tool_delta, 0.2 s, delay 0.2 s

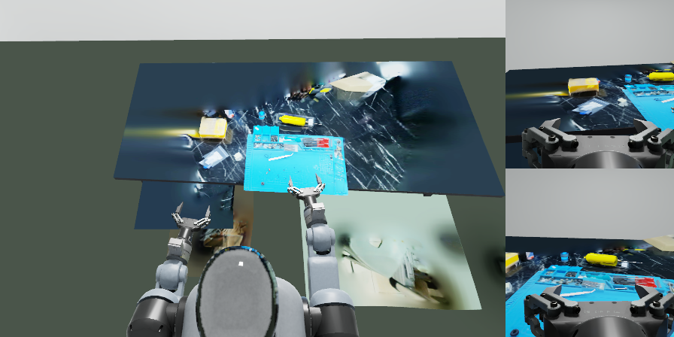R 189 1153 573, -11 25 96, 99 0 11, 103. L -238 1157 450, 15 26 95, 99 2 -16, 103. Camera 1286, -1 89 46, 100 1 0

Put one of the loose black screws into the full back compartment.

R491494514502483498448
